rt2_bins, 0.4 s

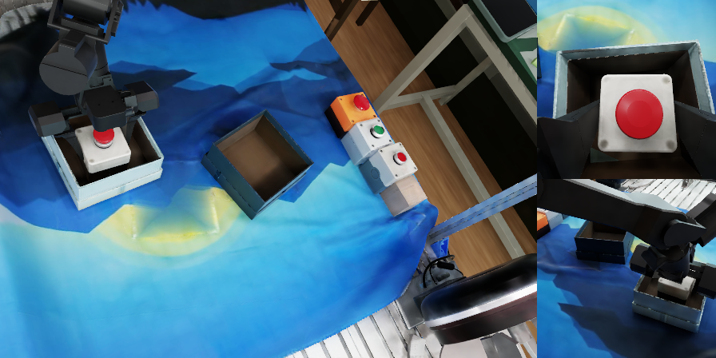R 461 -214 65, 50 6 -86, 6 -100 -3, 67. Camera 835 -361 759, -28 48 -83, 42 84 35

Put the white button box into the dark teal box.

0 128 128 153 128 128 128 178
